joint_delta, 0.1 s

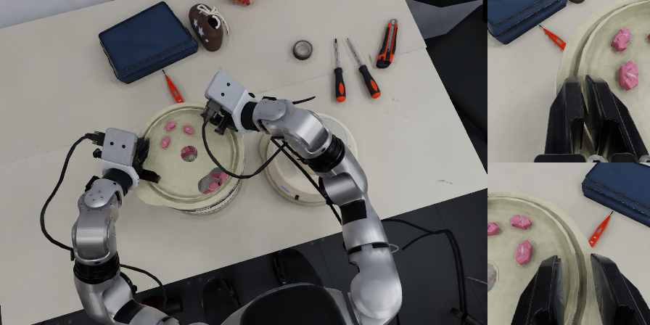R joints -88 -24 19 19 45 74 14, 409 15 216, 56 62 -55, 74 -68 -1, 23. L joints -62 58 -5 -2 -51 76 -19, 390 154 194, 72 -43 -55, -51 -86 0, 6. Camera 138 30 831, 24 -7 -97, -30 -95 0

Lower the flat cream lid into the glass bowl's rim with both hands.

R500501503500499497501499 L499501498502500497496494
